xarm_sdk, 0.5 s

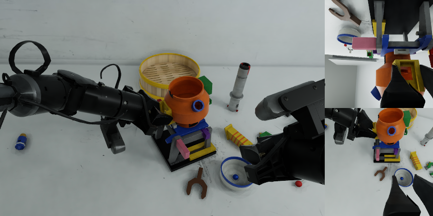R 244 -133 223, 66 32 -68, 44 -90 1, 32. L 401 14 144, 36 -75 -56, 90 43 0, 38. Camera 14 19 515, 74 -1 -67, 0 -100 1
right.set_servo_cartesian([244.0, -133.3, 222.7, 179.6, -47.0, 26.3])
right.set_gripper_position(271)
left.set_servo_cartesian([401.0, 13.7, 143.9, 179.9, 56.1, 115.3])
left.set_gripper_position(322)

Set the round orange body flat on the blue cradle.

right.set_servo_cartesian([244.2, -133.3, 222.9, 179.6, -47.1, 26.4])
right.set_gripper_position(281)
left.set_servo_cartesian([400.9, 14.6, 146.0, 179.4, 50.9, 114.9])
left.set_gripper_position(218)
